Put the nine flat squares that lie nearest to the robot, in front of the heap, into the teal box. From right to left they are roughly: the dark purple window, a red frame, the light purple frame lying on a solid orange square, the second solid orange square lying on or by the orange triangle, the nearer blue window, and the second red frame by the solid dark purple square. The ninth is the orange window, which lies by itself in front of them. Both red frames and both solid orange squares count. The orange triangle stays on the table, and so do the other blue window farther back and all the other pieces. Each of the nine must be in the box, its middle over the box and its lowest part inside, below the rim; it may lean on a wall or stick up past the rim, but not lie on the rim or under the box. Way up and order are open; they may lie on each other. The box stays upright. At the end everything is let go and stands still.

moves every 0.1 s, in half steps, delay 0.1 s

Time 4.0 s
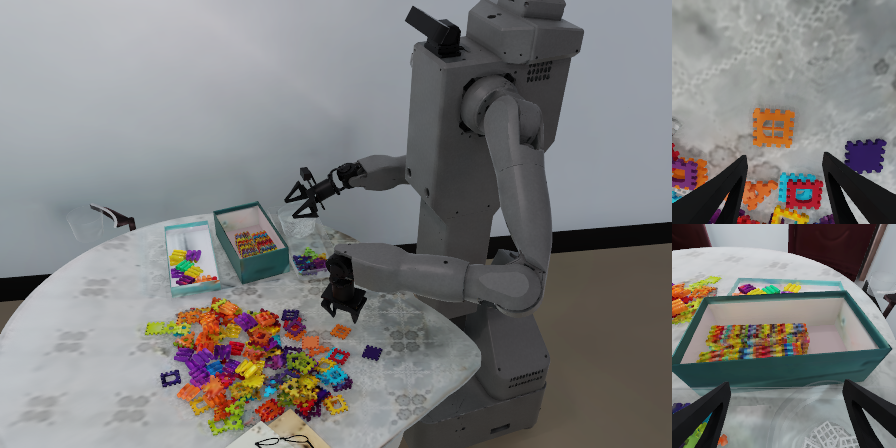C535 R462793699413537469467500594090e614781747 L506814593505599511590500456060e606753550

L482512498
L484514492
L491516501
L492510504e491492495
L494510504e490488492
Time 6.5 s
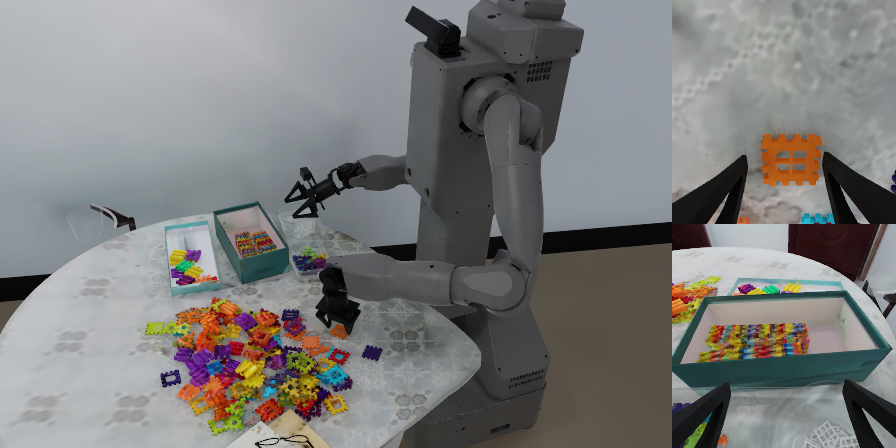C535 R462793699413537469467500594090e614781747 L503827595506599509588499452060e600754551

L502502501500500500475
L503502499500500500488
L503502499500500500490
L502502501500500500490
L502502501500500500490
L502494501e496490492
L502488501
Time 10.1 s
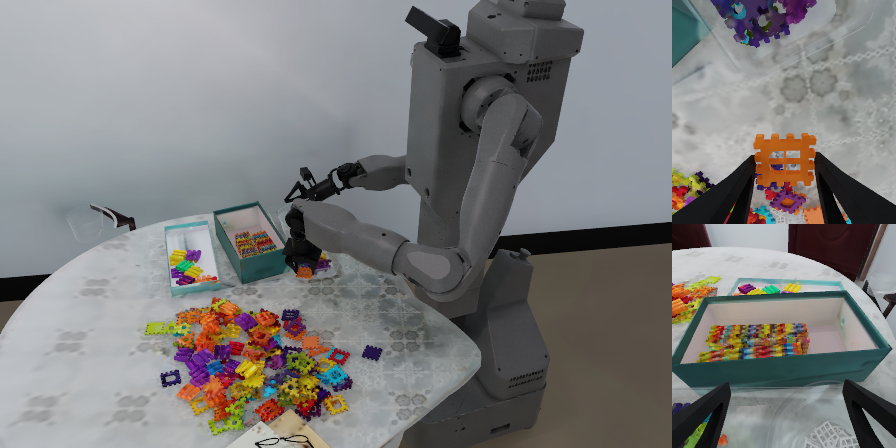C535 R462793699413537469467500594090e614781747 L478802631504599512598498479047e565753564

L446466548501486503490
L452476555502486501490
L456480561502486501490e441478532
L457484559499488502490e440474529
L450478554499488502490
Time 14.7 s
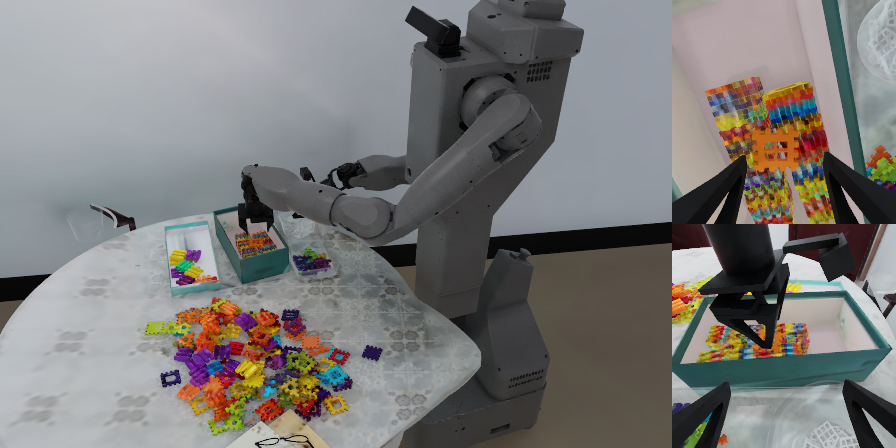C535 R462793699413537469467500594090e614781747 L437802684498598520599499515061e529750611

L512456449508496503500
L520478435508492503500
L526500422508486501500
L530512419508484501500
L535516423508486501500
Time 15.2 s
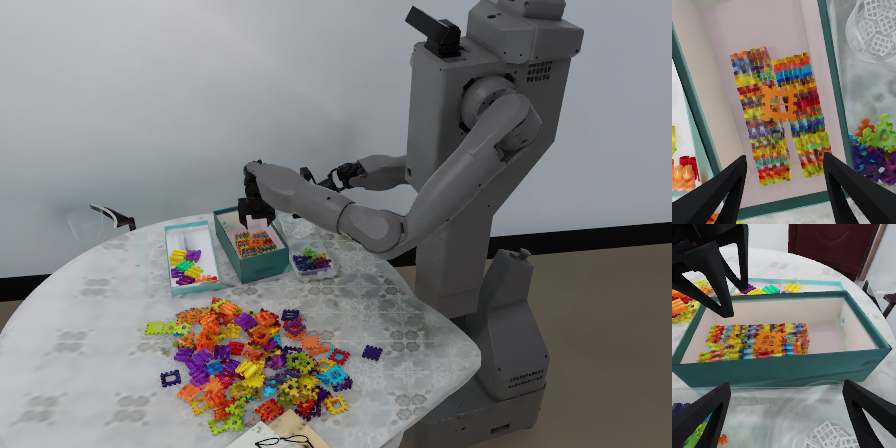C535 R462793699413537469467500594090e614781747 L441794670493596528598500522061e536752598

L535512428508486501500
L531506428508484503500e564540459
L529506427508482503500e566540467
L534512430506482500500
L539516433507484498500
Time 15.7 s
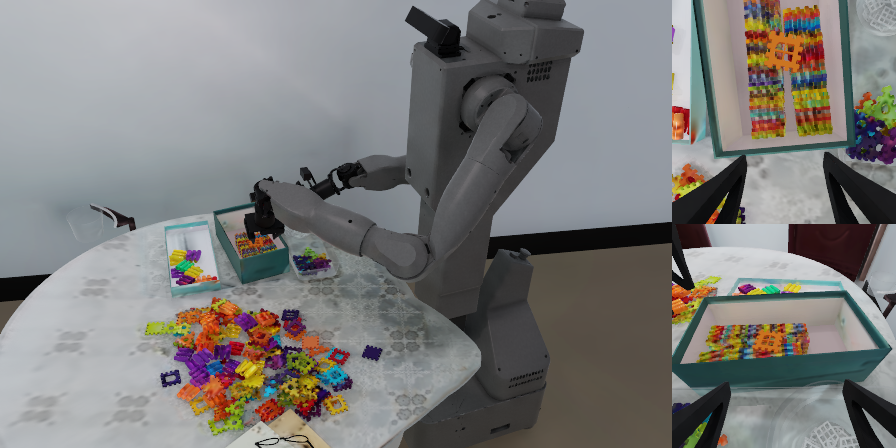C535 R462793699413537469467500594090e614781747 L448794653486593534594501535061e550760587

L534514431506484500500
L529512427506482502500
L531518428504482501500e567532486
L533522433504482499500e566534494
L535534438503482497500
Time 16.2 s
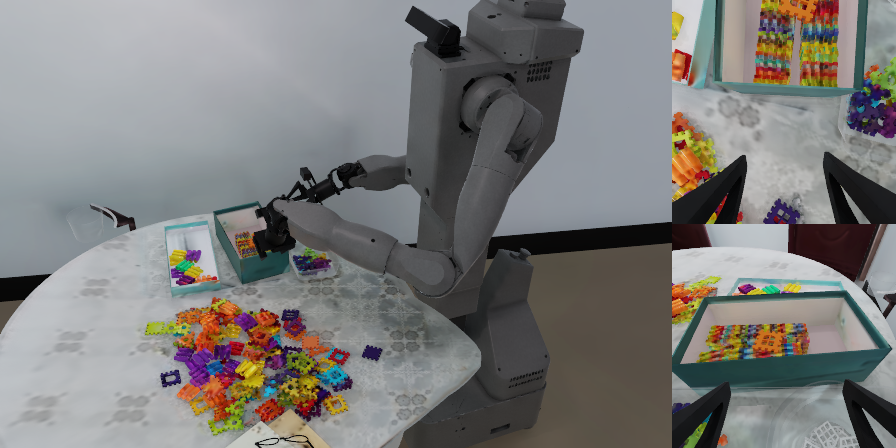C535 R462793699413537469467500594090e614781747 L454795635478591536587501550061e565766580

L539534446503484497500
L533530440503482499500
L529528432501482498500e558524500
L531530433499482497500e554522505
L533532440501484498500
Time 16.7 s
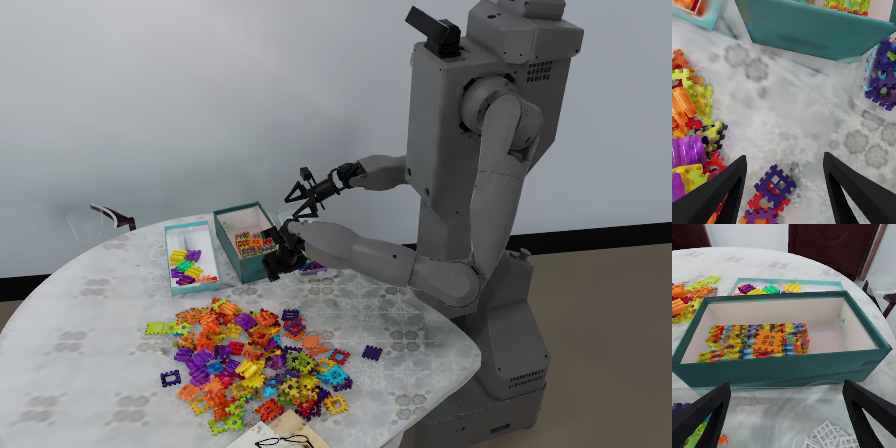C535 R462793699413537469467500594090e614781747 L460801619473590534578500563061e579771578

L536532449502486494500
L533534440500486494500
L527528431499484497500e541514504
L527526431499484497500e538514507
L521524465499492496500
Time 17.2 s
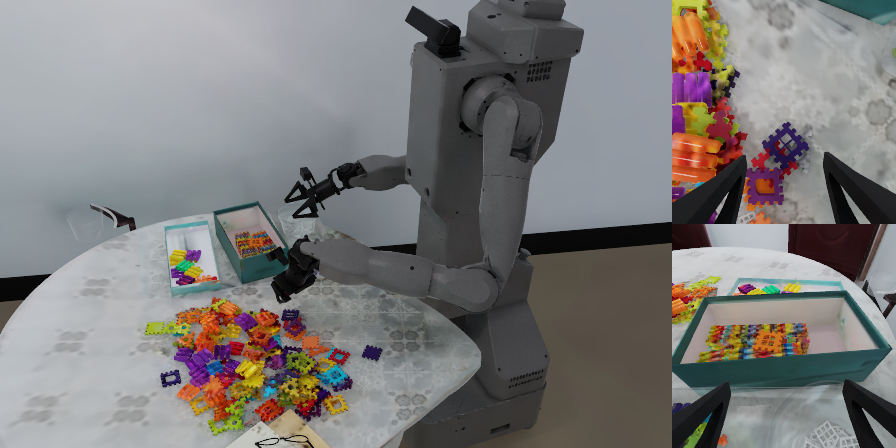C535 R462793699413537469467500594090e614781747 L467807603471591530568498573061e588774578

L520526482500496494500
L517522472499494496500
L514520461499492497500e517512517
L511516470e511514523
L510524484
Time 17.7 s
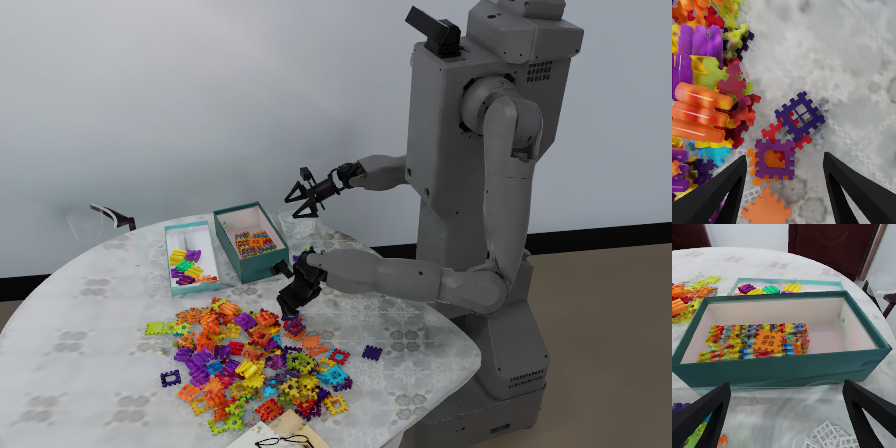C535 R462793699413537469467500594090e614781747 L470811597472592529566497575061e593776579

L509524503
L508520495
L507518488e504512523
L503510491e500514528
L500512500
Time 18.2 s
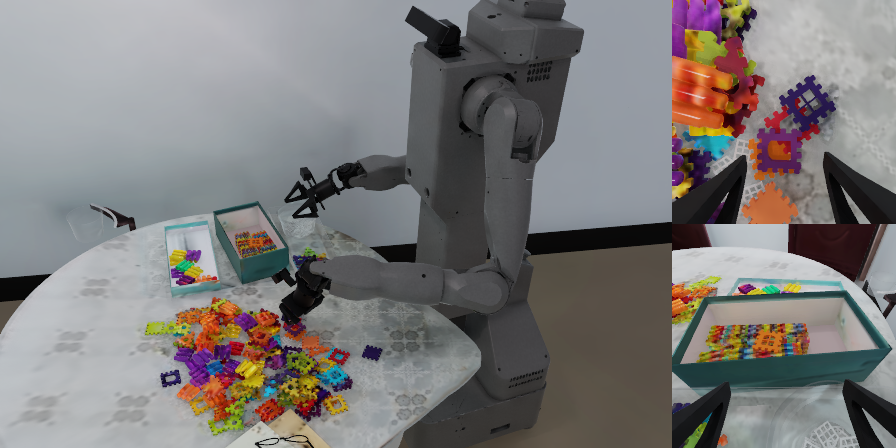C535 R462793699413537469467500594090e614781747 L472814593472592528565497576061e594778583

L502518511
L503520503
L503520499e499512527
L503512499e497510525
L501506504
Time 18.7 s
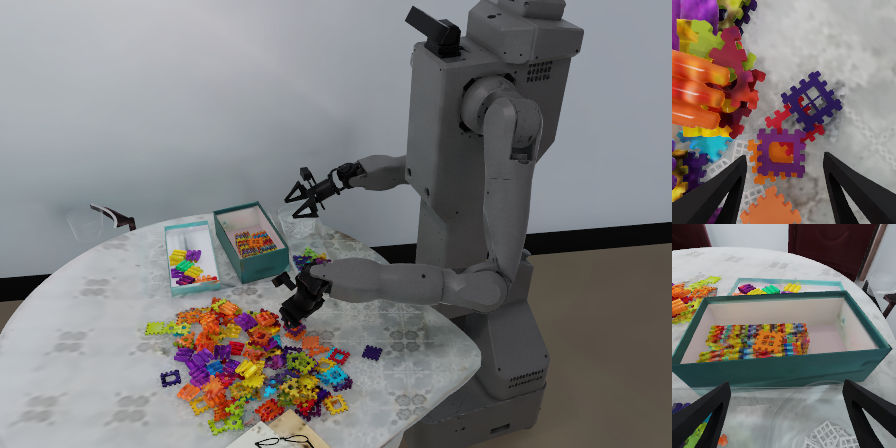C535 R462793699413537469467500594090e614781747 L472817595472592529565496576061e594780587

L501502504
hold
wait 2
L500506494
L502510490500504500500
L500524494
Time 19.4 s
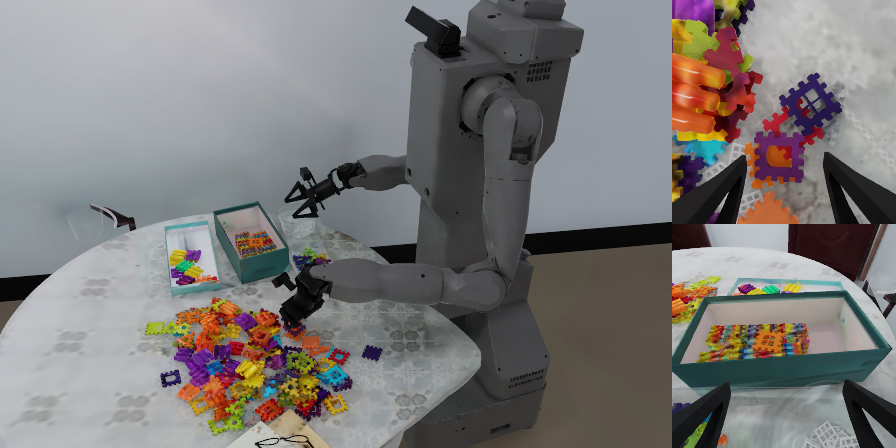C535 R462793699413537469467500594090e614781747 L472819596473592530567495574061e594781590

L499536496e497512531
L499530502e497514537
L500518513
L502508518503500499474
L501502504500500500474
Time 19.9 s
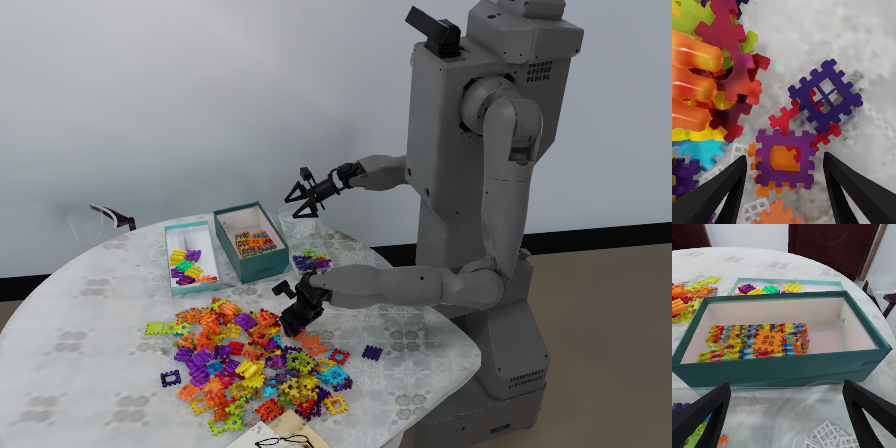C535 R462793699413537469467500594090e614781747 L472824594473592530567496574049e593782593

L499500502500500500487
L500500500500500500490
L500500500500500500490
L500500500500500500490
L499494502
L500488500
L500478500
L500470500e495502509
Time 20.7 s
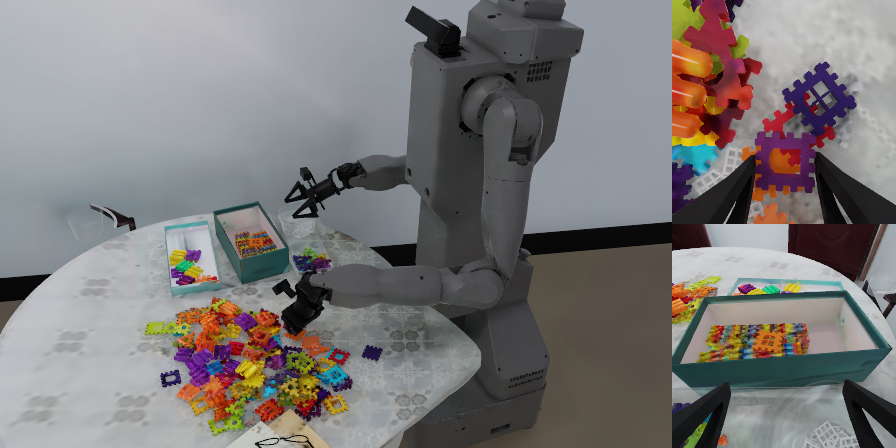C535 R462793699413537469467500594090e614781747 L472823595473591530567495574047e593782594

L499464497e495502509
L496464501
L496478505
L497492501
hold
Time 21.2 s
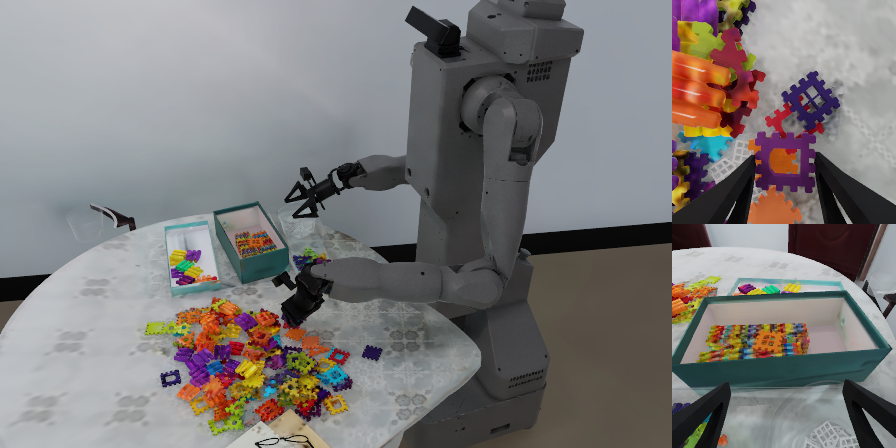C535 R462793699413537469467500594090e614781747 L472817595473591530567495574047e592782594

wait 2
L497486508
L493474514
L483464534499504502490
L476460547497508501490
L473464556497510501490
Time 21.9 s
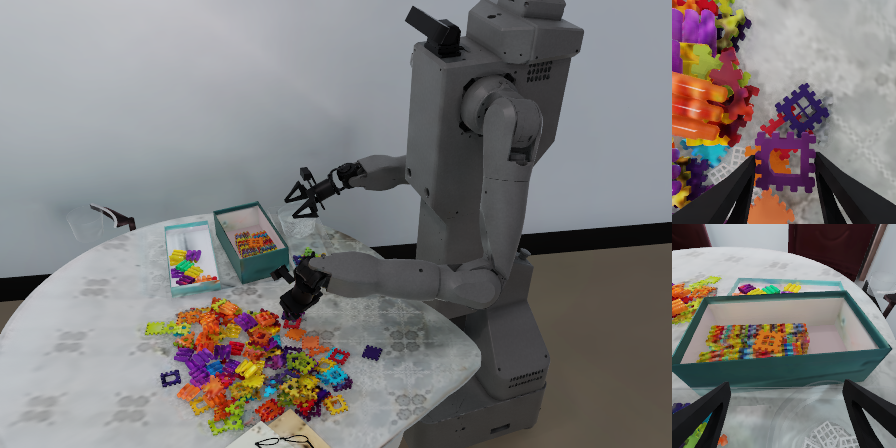C535 R462793699413537469467500594090e614781747 L470812600475592530569495573047e590782594

L470466557499512502490
L470468557499512502490
L470468559499512502490
L470470557499512502490e462496518
L472470558499512502490
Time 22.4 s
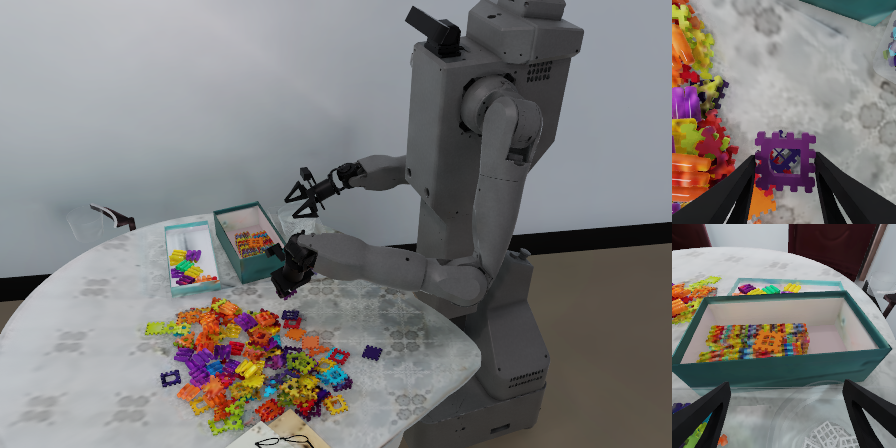C535 R462793699413537469467500594090e614781747 L464805615477592532576496565047e581780595

L472472560499514502490
L471472562499514502490
L470472557497514501490
L470472557499514502490
L470474559499516502490
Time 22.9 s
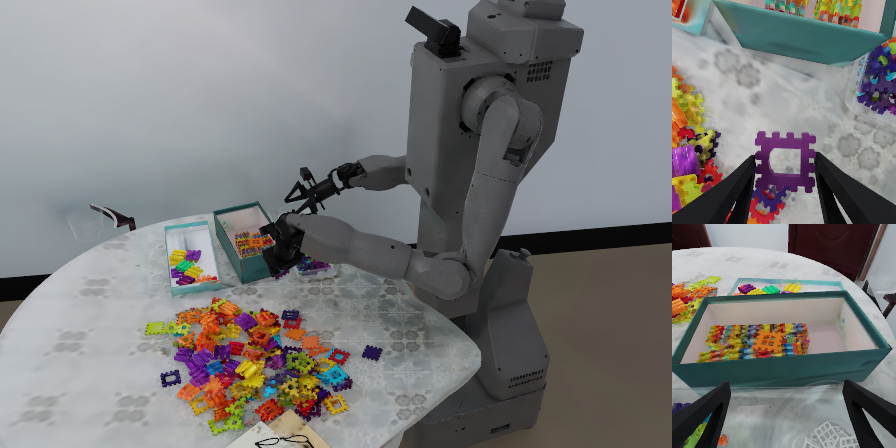C535 R462793699413537469467500594090e614781747 L459800629481592534583497556047e573778599

L471476562499516502490
L471478562497514501490e455480507
L471480562499514502490e454480509
L469484561499514502490
L466490558499512502490
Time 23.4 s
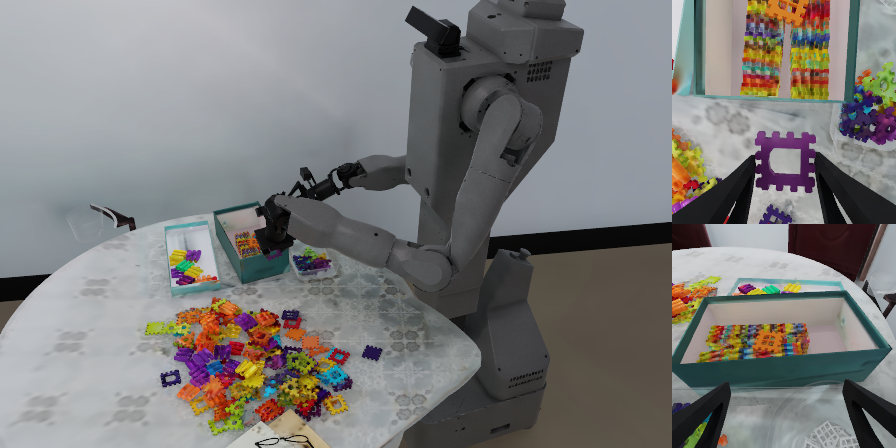C535 R462793699413537469467500594090e614781747 L452795646485592535590498544047e561774603

L470494566499514502490
L472496571499514502490
L471496568499514502490e457480525
L470494566499512502490e456476522
L470490564499512502490
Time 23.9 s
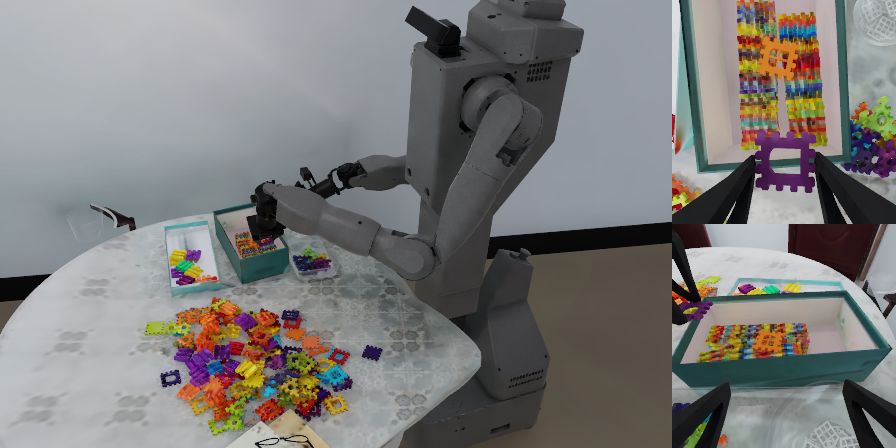C535 R462793699413537469467500594090e614781747 L446796663489593536595498532047e552771611

L467492560499510502490
L470494566500510500490
L472496571500510500490
L474508565e467478531
L476520559e473482528
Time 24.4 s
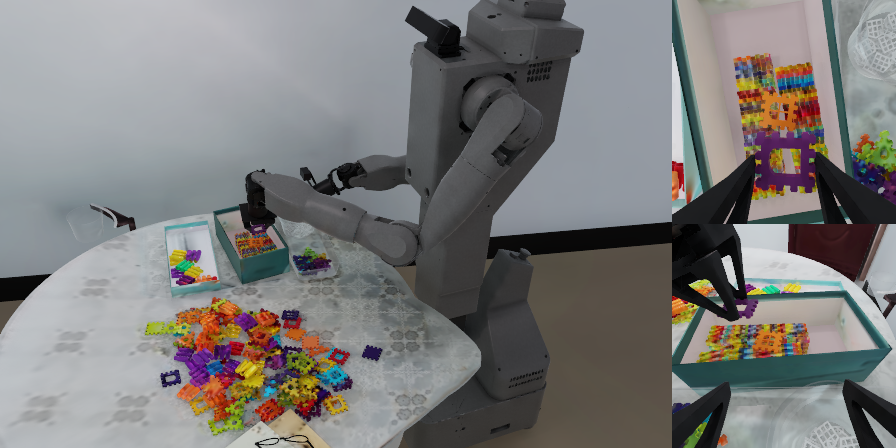C535 R462793699413537469467500594090e614781747 L438796678490593536597500526047e544766619

L487536536
L491544514
L500546506
L501528503
L501520503
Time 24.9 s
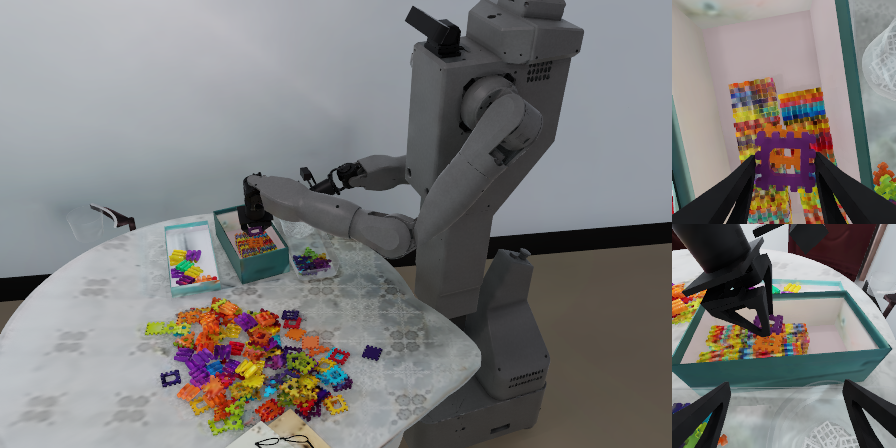C535 R462793699413537469467500594090e614781747 L437806682491593535597499526047e542765624

L499518504e498498493
L500518506e498498493
L501516498
L499516496
L499518496
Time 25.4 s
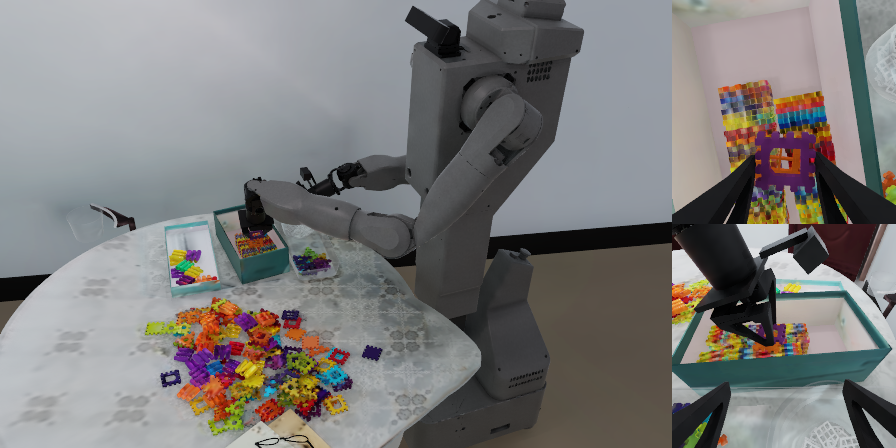C535 R462793699413537469467500594090e614781747 L437808684491593536597500525047e542765624

L501520498
L502516501
L500510500500500500516
L500502500500500500516
L499500502500500500511
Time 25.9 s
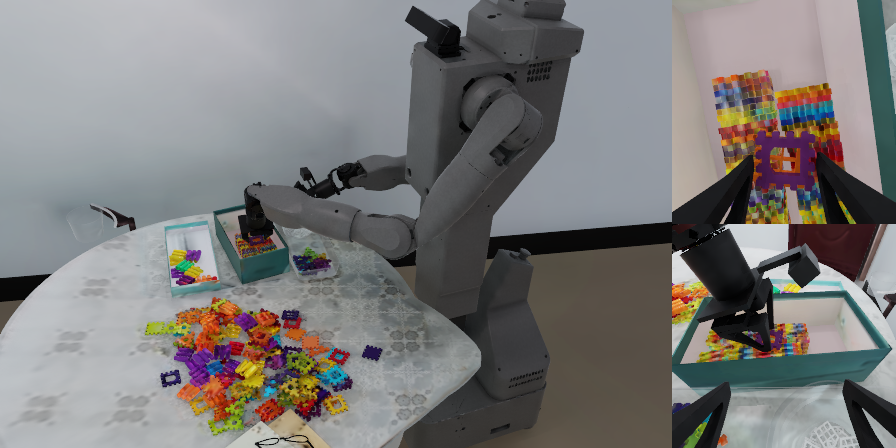C535 R462793699413537469467500594090e614781747 L437812683491593535597500525060e542766624

hold
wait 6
L500488500
L500476500
L501452498
L496430499
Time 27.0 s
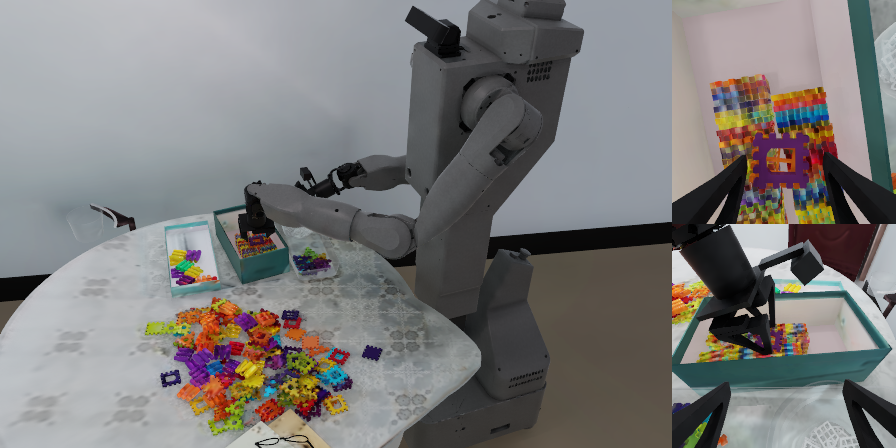C535 R462793699413537469467500594090e614781747 L438808684493593537597498525061e542765623

L499428480
L503434467
L516462446493502502500
L523486432489504500500e506490426
L526500424485506499500e508488420
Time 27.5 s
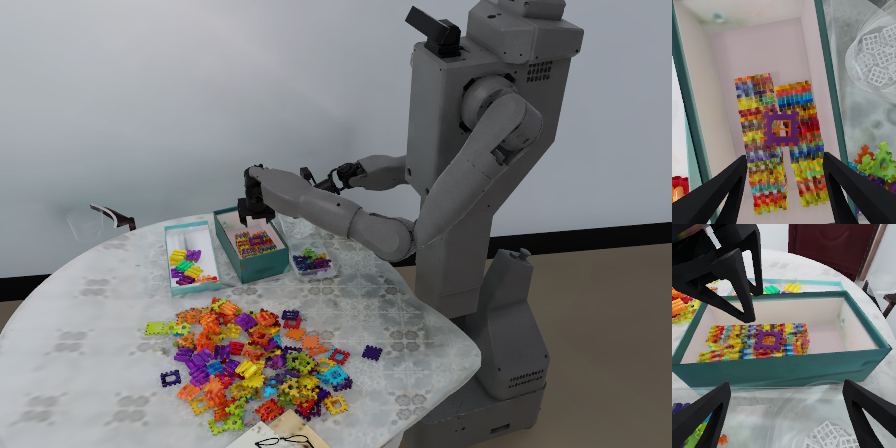C535 R462793699413537469467500594090e614781747 L440794677491594534597501523061e541763613

L527502420486506497500
L522498423485506499500
L522494427485508501500
L524496428485510501500
L525498431485510499500
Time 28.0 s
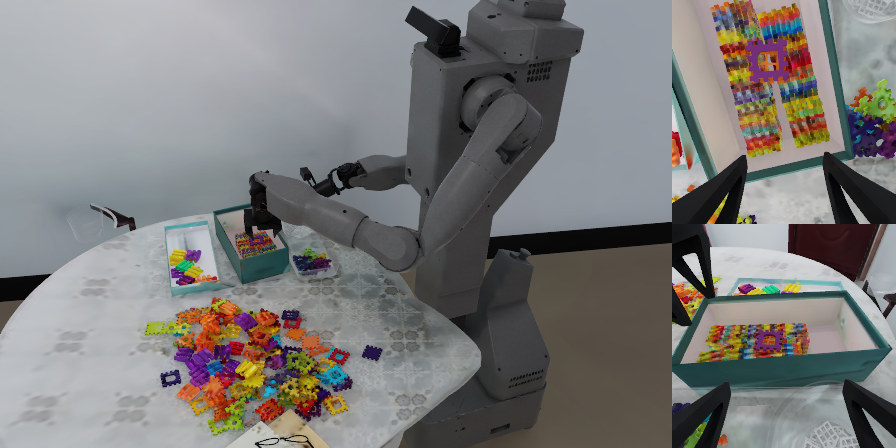C535 R462793699413537469467500594090e614781747 L446795661496597524598500517061e543760599

L526500429484508498500e507468424
L524498428484508498500e506460419
L522494423485508501500
L517498419485508501500
L524512428484510498500
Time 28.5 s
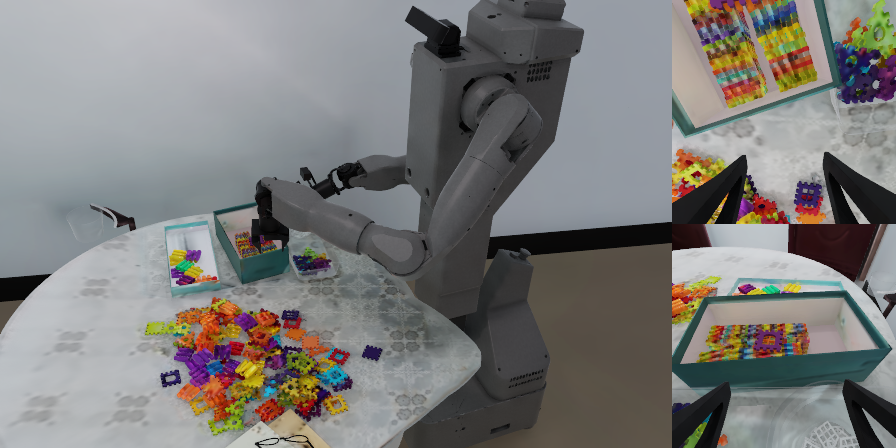C535 R462793699413537469467500594090e614781747 L453796645499599512600500509061e546754583

L529524434484510498500e513466441
L529528438484508498500e513464441
L523520432484508498500
L514516428485508501500
L520526435487508500500
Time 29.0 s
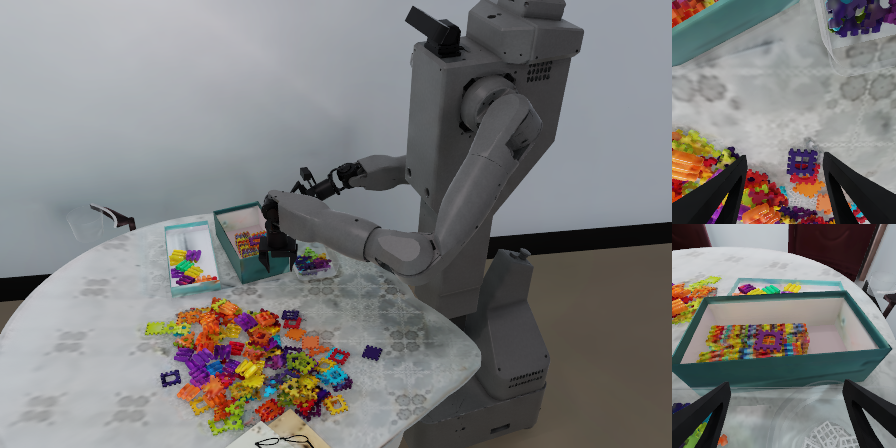C535 R462793699413537469467500594090e614781747 L460802627502600497600498500061e550748571

L526534441488508498500e516472457
L530538441486508497500e516468457
L515514459492504499500
L501504462495502502500
L504512465493504502500
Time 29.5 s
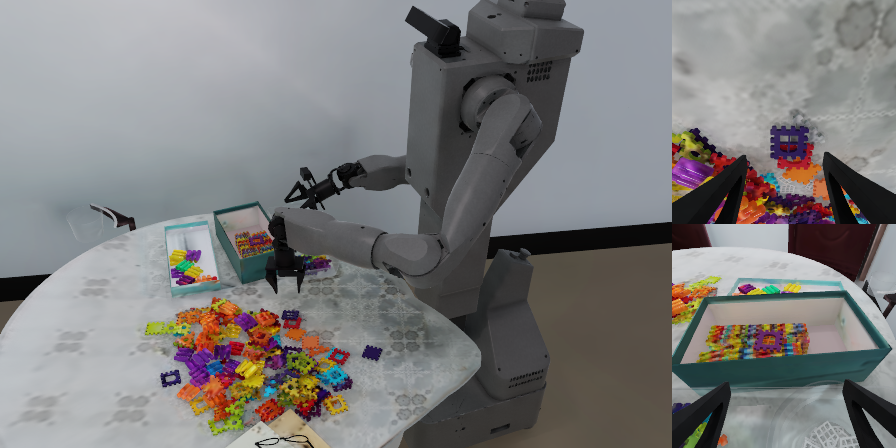C535 R462793699413537469467500594090e614781747 L465810615503599489600496495061e554744563

L514522469494504500500e506480479
L514518480e501478481
L509512480
L496504482
L499510485
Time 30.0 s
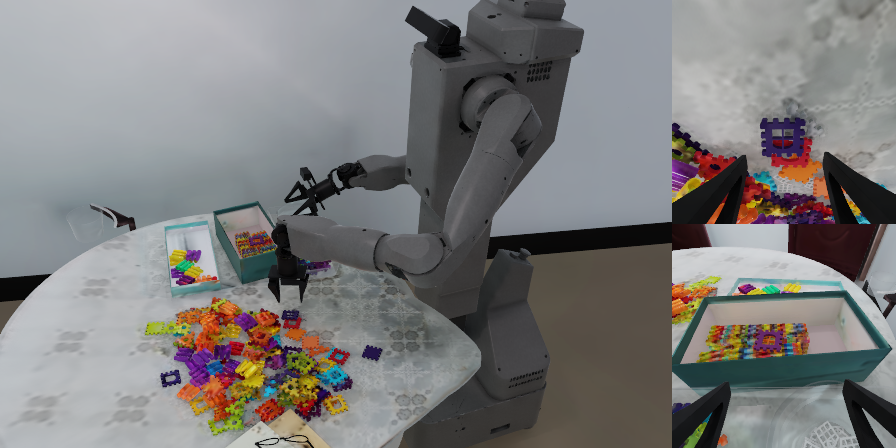C535 R462793699413537469467500594090e614781747 L468814611503599486600496493061e555742561

L505514487
L505512491e499488491
L507514494e496486492
L502510494
L496508494
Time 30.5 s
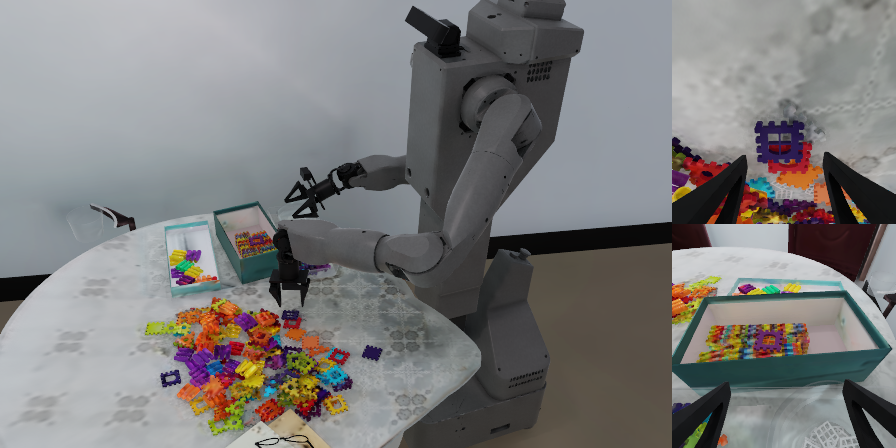C535 R462793699413537469467500594090e614781747 L469818610503599486600495492061e555741560

L499510496
L501508498
L503504499
L503504499
hold
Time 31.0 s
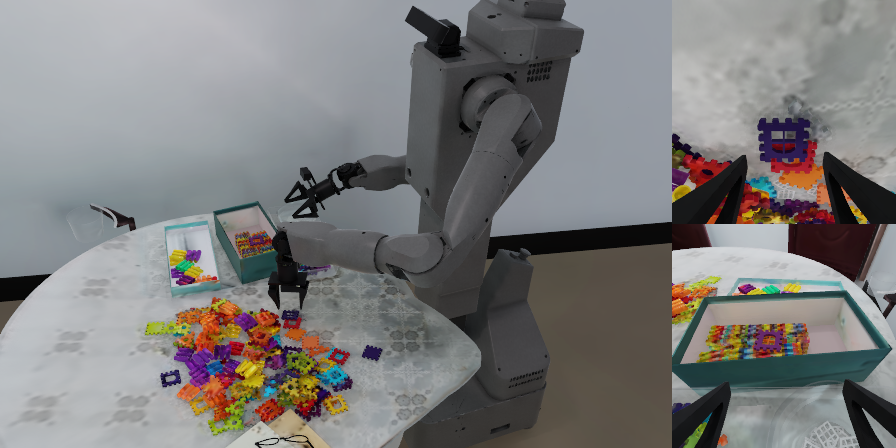C535 R462793699413537469467500594090e614781747 L468819609503599486600496493061e555742560

hold
L502510511
L503518522
L501522520
L501522509
L501522498
L500522494
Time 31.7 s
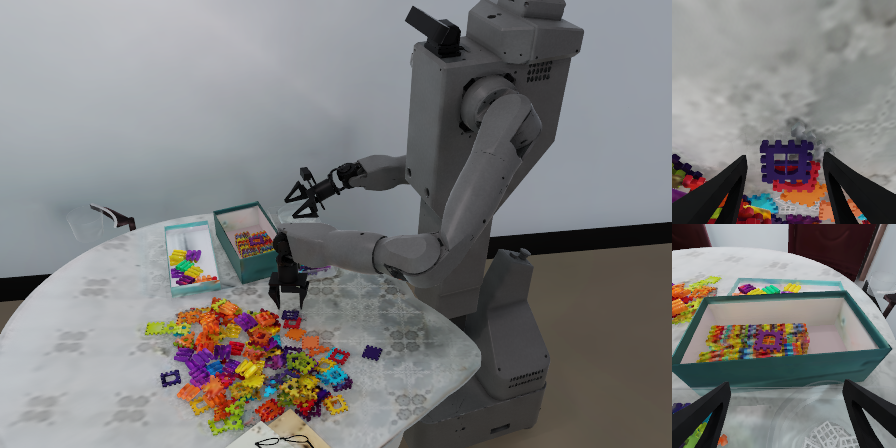C535 R462793699413537469467500594090e614781747 L468823612502599486600497493061e555743562

L502516494
L503512497
L502506501498502499475
L500502500498502499475
L497500501500502500488
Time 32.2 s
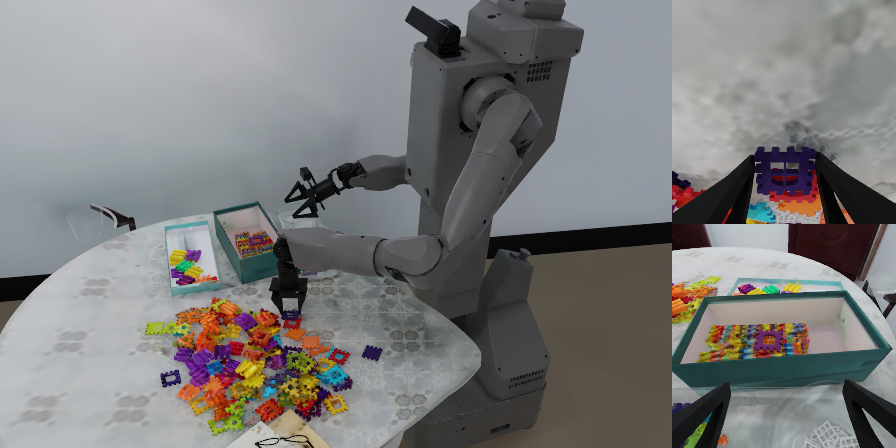C535 R462793699413537469467500594090e614781747 L468825611503599486600496493048e555744562

L500500500500500500490
L500500500500500500490
L500500500500500500490
L500494500
L500488500
L500478500
L497468501
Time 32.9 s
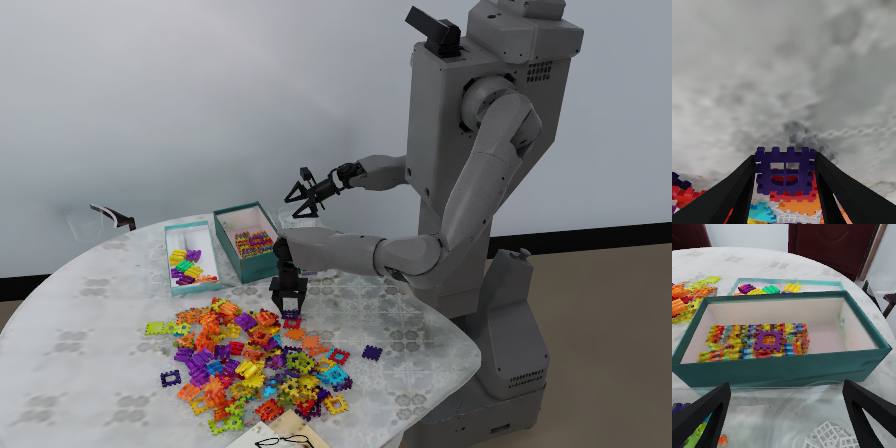C535 R462793699413537469467500594090e614781747 L468825611503599486600496493047e555744562

L498464499
L499464497e494474483
L499478497e494478487
L495486496
L498496499
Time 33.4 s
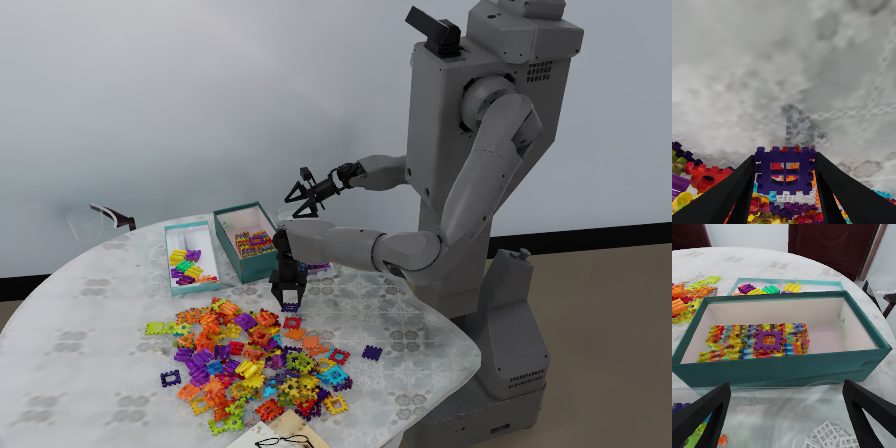C535 R462793699413537469467500594090e614781747 L468818611503599485600496492047e554740560

hold
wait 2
L497486508
L494474515
L488462532504498501490
L478452543506496502490
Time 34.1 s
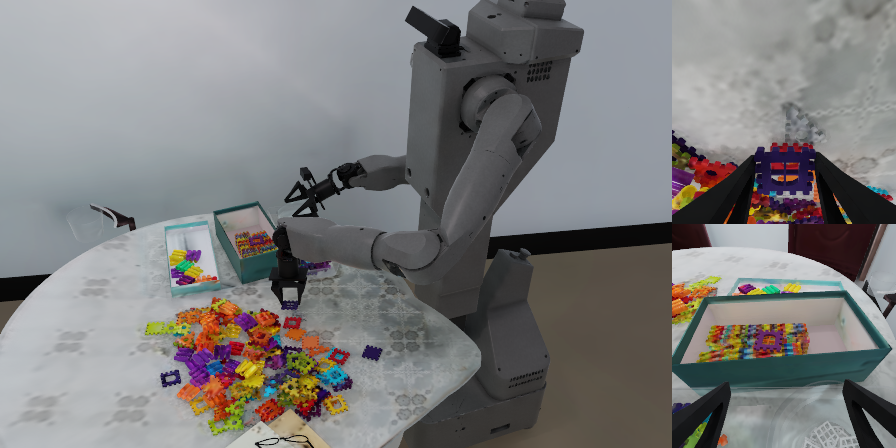C535 R462793699413537469467500594090e614781747 L468815613503599486600496494047e552739561

L473452556506496502490
L471456562508498503490
L473458562508498501490
L476462559508496501490e463482520
L474462559508494503490e463480520
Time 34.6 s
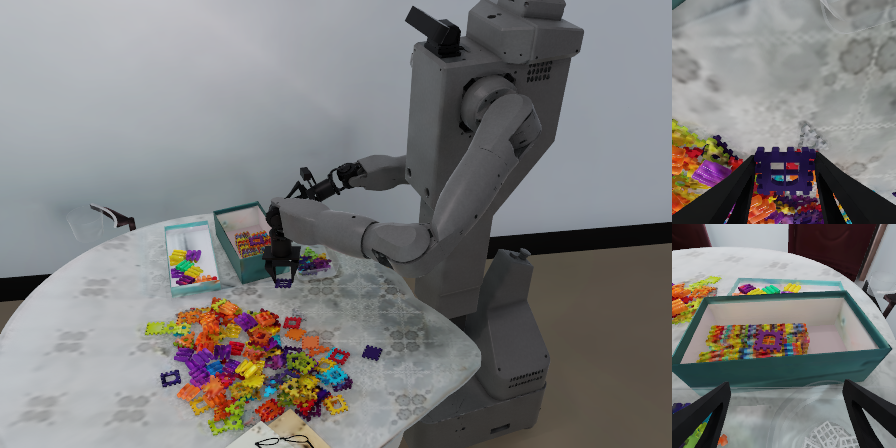C535 R462793699413537469467500594090e614781747 L462805627503600493600497498047e546737565

L468458552508494503490
L469464555508494503490
L474470559508494501490
L475476563508494501490
L474480565508494501490
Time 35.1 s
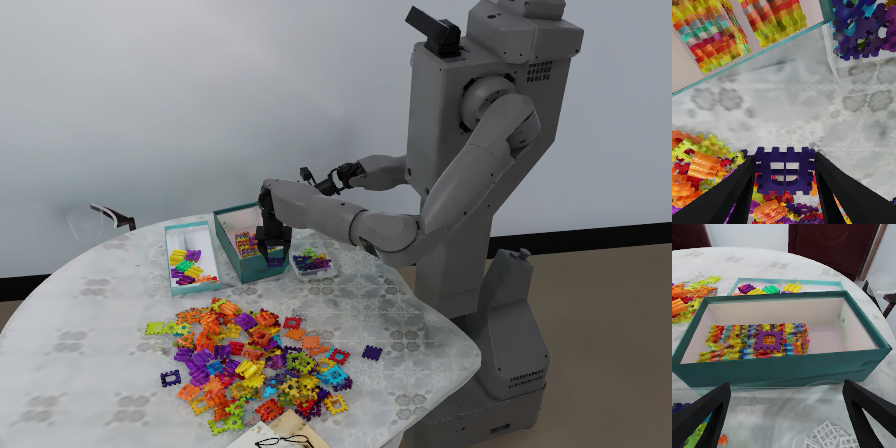C535 R462793699413537469467500594090e614781747 L456797639501600499600499503047e539735571

L471488566508494501490
L473496569510494502490
L473500569510494502490
L477504568509494499490e474506548
L475504568509494499490e473504552
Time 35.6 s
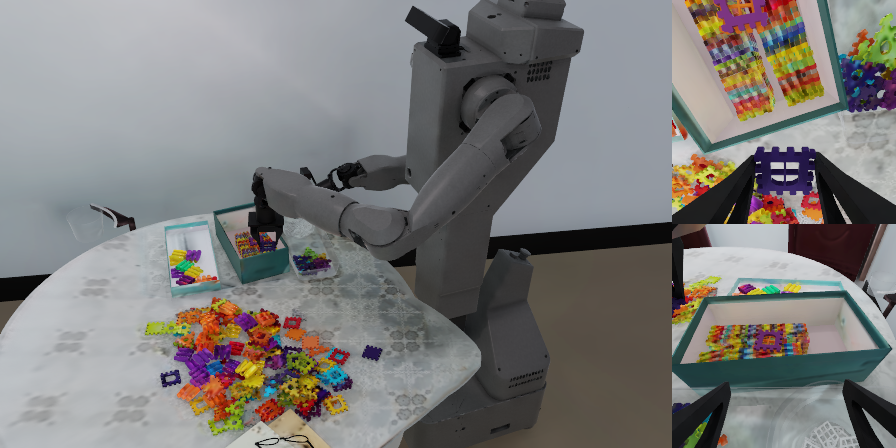C535 R462793699413537469467500594090e614781747 L449795654500600507600500509047e533738582

L473496567508496501490
L473498569506496500490
L474498571506496500490
L474500571506496500490
L476500572508496501490
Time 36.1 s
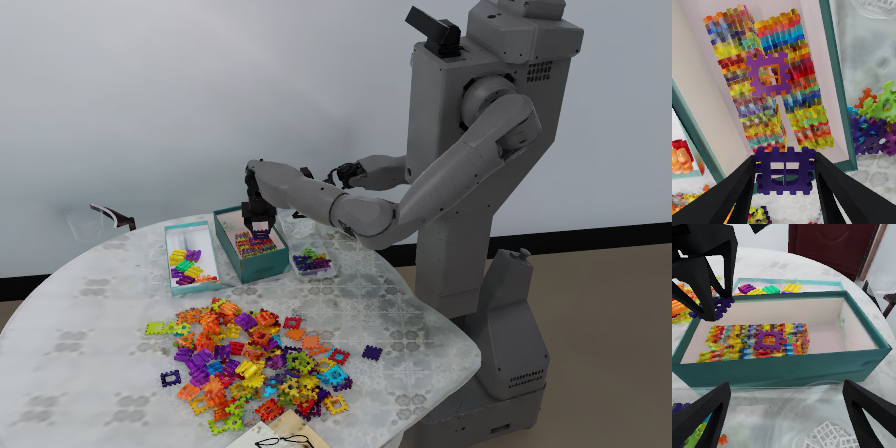C535 R462793699413537469467500594090e614781747 L442795670499599512599500513047e527739595

L475508568
L478518565
L485532548
L493540531e506526549
L499542519e510528538
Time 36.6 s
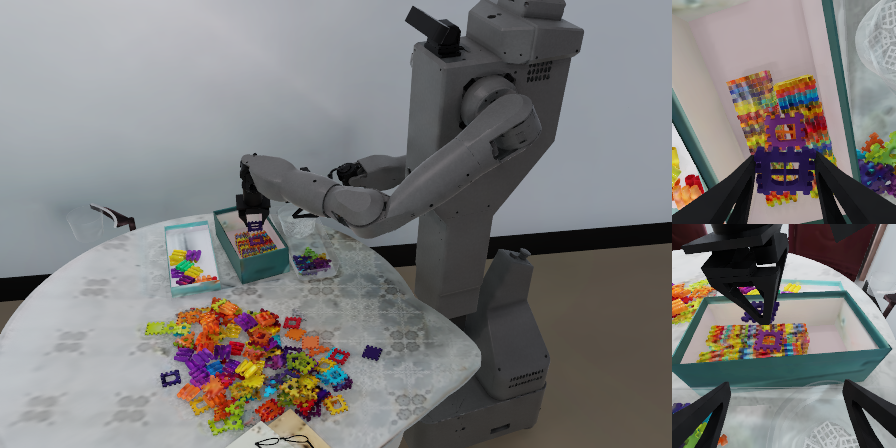C535 R462793699413537469467500594090e614781747 L436799685497599515599501514047e523741609

L502532505
L503524503
L497518501
L497520501
L501518503
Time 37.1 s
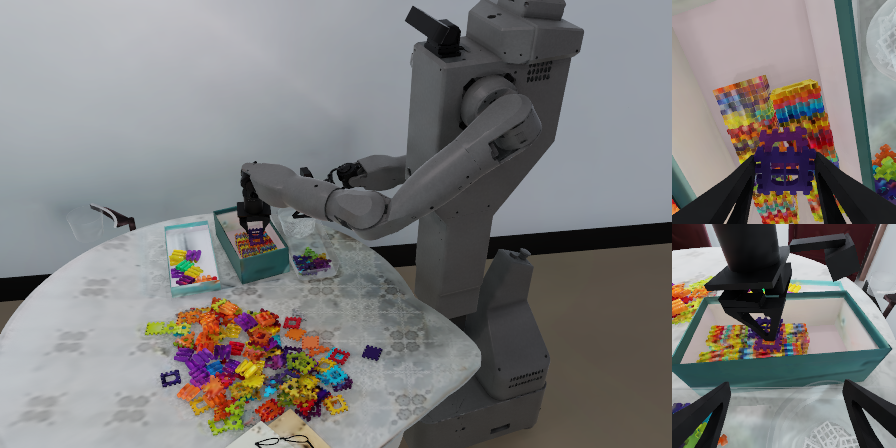C535 R462793699413537469467500594090e614781747 L436806685498599515599500515047e525745613

L501518504
L499516502
L499516502
L501514503
L501508503500500500516
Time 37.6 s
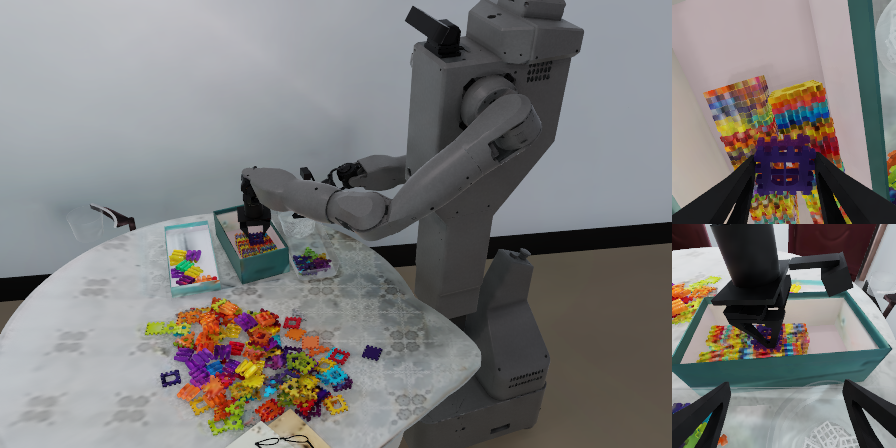C535 R462793699413537469467500594090e614781747 L436810685498599515599500515047e526746614

L501502503500500500516
L499500502500500500511
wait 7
L500488500
L500476500
L499452497
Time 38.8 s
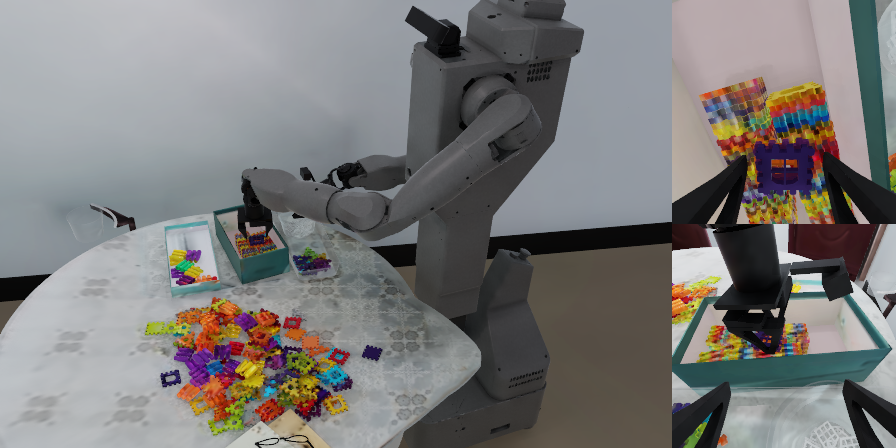C535 R462793699413537469467500594090e614781747 L437809686498599515599499515061e526746613

L497430497
L502430477
L508440460
L518470439496502499500
L522492427494502498500
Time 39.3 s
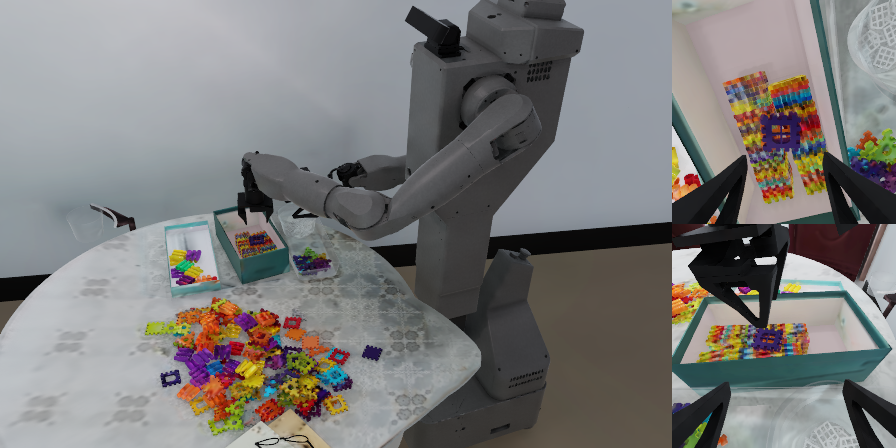C535 R462793699413537469467500594090e614781747 L439794681498599515599500514061e525742605

L526502424492504499500e523502438
L529504426492504499500e524502441
L529504432492506499500
L529502432492506499500
L525500431492506499500
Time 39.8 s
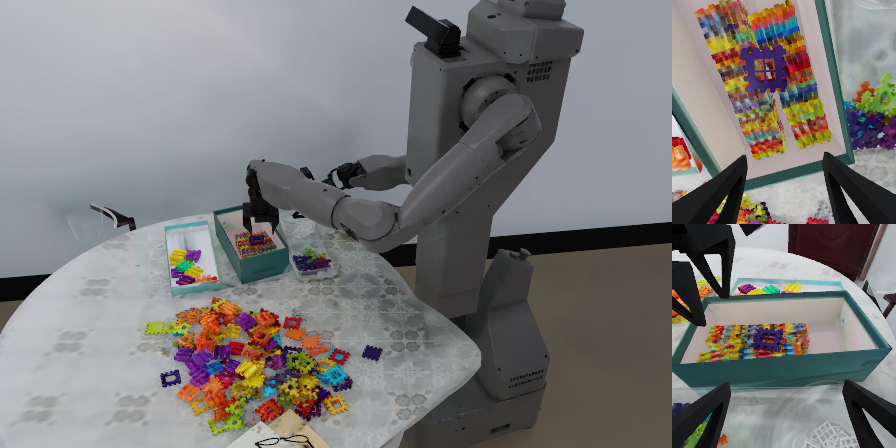C535 R462793699413537469467500594090e614781747 L446796664500600509599499510061e530740591

L524496428489506500500
L525496426489508500500
L526496429490508498500
L526502429490506498500
L524504428489506500500
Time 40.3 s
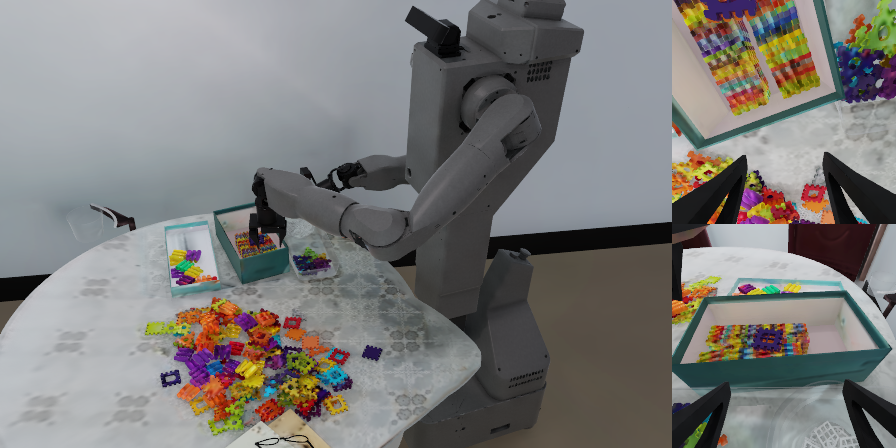C535 R462793699413537469467500594090e614781747 L452795647501600501600499504061e535737578

L525510431489508500500e519472449
L525516432490508498500e518472451
L522516434490506498500
L522516435489506500500
L523522436489508500500
